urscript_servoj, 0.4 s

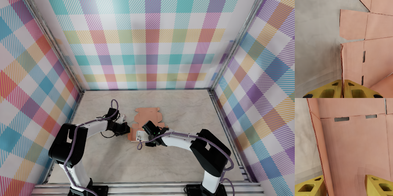R joints 47 106 60 -17 3 -39, 291 -12 32, 35 28 -89, 94 -14 32, 40. L joints -15 107 58 -21 31 -24, 339 122 33, 13 -57 -81, 2 -81 58, 1. Camera -56 -8 860, 64 0 -77, -1 -100 -1
servoj([0.8195, 1.8485, 1.0394, -0.2888, 0.0604, -0.6781]) # right
rq_move(145) # right
servoj([-0.2672, 1.8591, 1.0106, -0.3736, 0.5461, -0.4270]) # left
rq_move(253) # left

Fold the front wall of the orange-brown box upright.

servoj([0.7933, 1.8701, 1.1325, -0.4181, -0.0327, -0.7197]) # right
rq_move(146) # right
servoj([-0.2513, 1.8947, 1.0080, -0.3402, 0.5906, -0.4029]) # left
rq_move(255) # left
